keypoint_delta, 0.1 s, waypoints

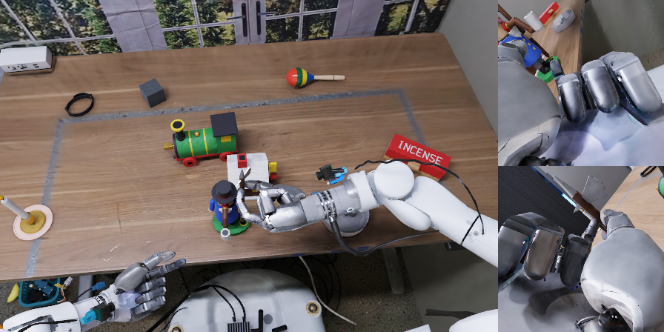R -12 673 340, -77 -2 64, 63 6 77, 6, tips -39 -161 222, -37 -174 222, -17 -148 123, 4 -150 118, 19 -160 112. L -152 773 223, 90 -28 33, 31 95 -5, 35, tips -70 137 224, -70 183 225, -34 144 125, -13 145 122, 3 153 113. Camera 879, 0 86 50, 100 0 0

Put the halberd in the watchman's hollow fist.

R500507501503502502494501492t500500500i500499500 L500500500501504500499496500t500500500i500499500l500500500
